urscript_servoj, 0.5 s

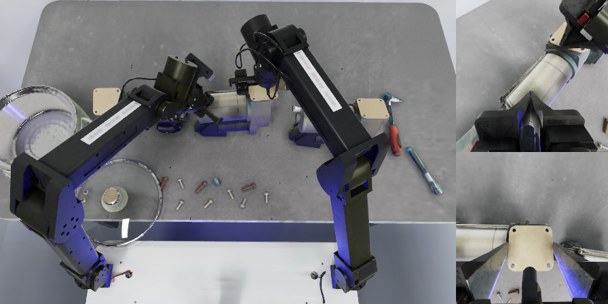R joints 28 128 131 -78 8 19, 445 -102 164, 26 0 -97, 11 -99 3, 70. L joints -28 106 83 -26 8 11, 421 34 146, 46 -44 -77, -69 -72 0, 0. Camera 9 -13 861, 35 0 -94, 0 -100 0
servoj([0.4861, 2.2391, 2.2946, -1.3601, 0.1418, 0.3373]) # right
rq_move(53) # right
servoj([-0.4910, 1.8554, 1.4520, -0.4617, 0.1390, 0.1980]) # left
rq_move(255) # left

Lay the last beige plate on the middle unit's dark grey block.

servoj([0.4834, 2.2128, 2.2064, -1.2924, 0.1288, 0.3388]) # right
rq_move(95) # right
servoj([-0.4906, 1.8651, 1.4587, -0.4770, 0.1381, 0.1993]) # left
